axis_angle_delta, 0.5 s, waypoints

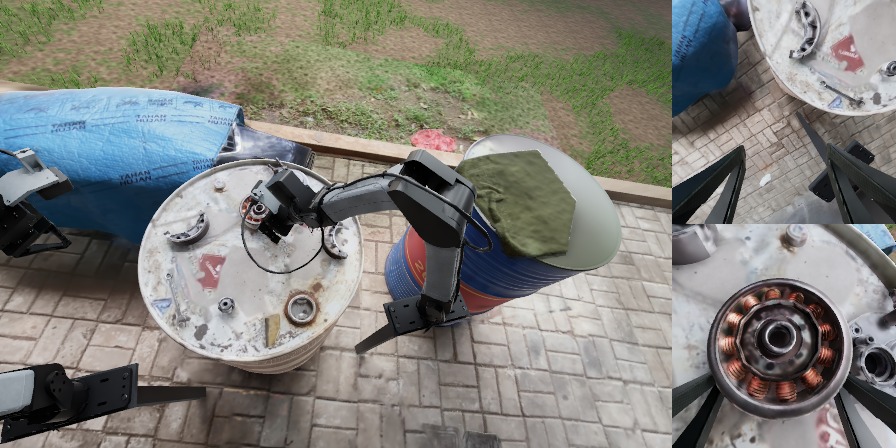R 333 -43 25, 47 43 -77, 76 -64 10, 97. L 260 341 212, 15 -20 -97, -77 -64 1, 75. Camera -84 -29 716, 45 -23 -86, -25 -96 12

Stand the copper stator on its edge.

right position: 0.1 1.6 3.6; rotation: -0.90 -0.26 0.36 27.8; gripper: 6.0
left position: 0.0 0.0 0.0; rotation: -0.77 -0.47 -0.44 0.1; gripper: 7.5
